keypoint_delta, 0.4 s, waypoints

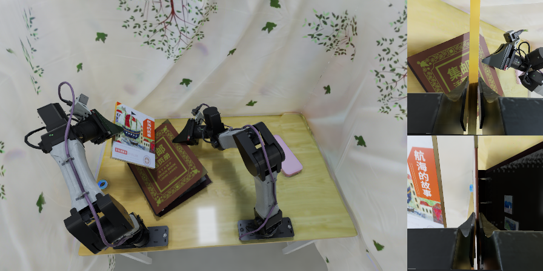R -140 787 516, -94 28 20, 32 93 16, 4. L -317 623 457, 35 52 78, 78 -62 6, 11. Camera 908, -2 83 56, 100 3 0

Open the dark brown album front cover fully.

R576493487513504540512496538 L500500500491507499509493500
